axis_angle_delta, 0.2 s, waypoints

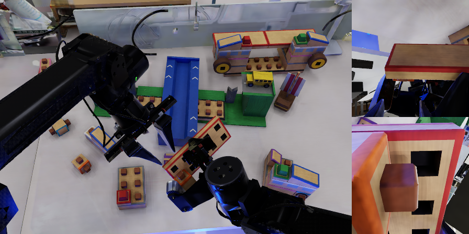R 294 -65 135, 82 31 -49, 29 52 80, 63. L 268 11 177, -37 -56 -75, 63 -74 24, 33. Camera -2 0 710, 56 -2 -83, -2 -100 1

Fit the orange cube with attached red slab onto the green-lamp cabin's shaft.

right position: 0.1 0.1 0.1; rotation: 0.97 -0.26 0.02 0.6; gripper: 2.3
left position: -0.3 0.1 0.2; rotation: 0.19 0.93 0.31 0.6; gripper: 3.3
